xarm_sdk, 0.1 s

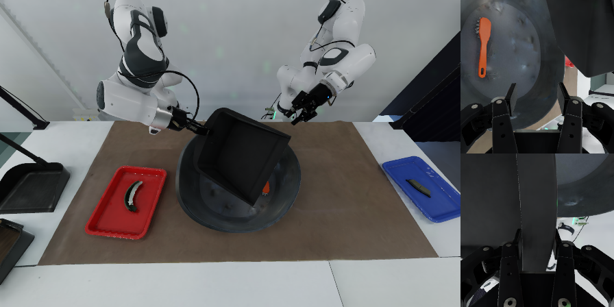R 515 -100 317, -23 73 -64, -77 -54 -33, 40. L 460 241 326, 34 -72 -61, -1 -65 76, 55. Camera 977 -40 803, -58 4 -81, 3 100 3
right.set_servo_cartesian([515.4, -100.1, 317.1, -152.6, 43.5, -35.2])
right.set_gripper_position(387)
left.set_servo_cartesian([459.7, 241.3, 326.0, 128.9, -13.0, 14.9])
left.set_gripper_position(531)

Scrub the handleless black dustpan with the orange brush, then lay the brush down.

right.set_servo_cartesian([506.6, -123.8, 301.6, -156.1, 31.8, -30.2])
right.set_gripper_position(0)
left.set_servo_cartesian([464.0, 245.3, 306.7, 140.7, -15.6, 12.5])
left.set_gripper_position(532)
